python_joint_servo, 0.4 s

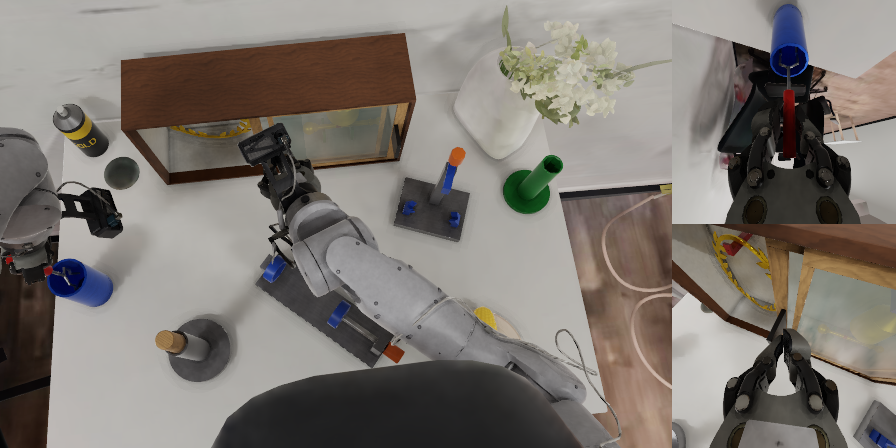R joints -50 -86 38 -83 -70 27 39, 556 81 139, 82 35 -46, 40 -92 0, 0. L joints -47 -47 64 -93 -1 -37 -69, 392 427 198, -13 38 -92, -94 -34 0, 16. Camera 188 12 975, 28 -3 -96, -9 -100 0
right.servo_j([-0.872, -1.497, 0.668, -1.453, -1.215, 0.479, 0.689])
right.gripper.move(0.000)
left.servo_j([-0.822, -0.820, 1.115, -1.630, -0.020, -0.643, -1.202])
left.gripper.move(0.016)

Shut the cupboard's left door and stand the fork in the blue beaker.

right.servo_j([-0.835, -1.592, 0.642, -1.341, -1.196, 0.429, 0.639])
left.servo_j([-0.731, -0.836, 1.107, -1.608, 0.031, -0.601, -1.145])
left.gripper.move(0.000)
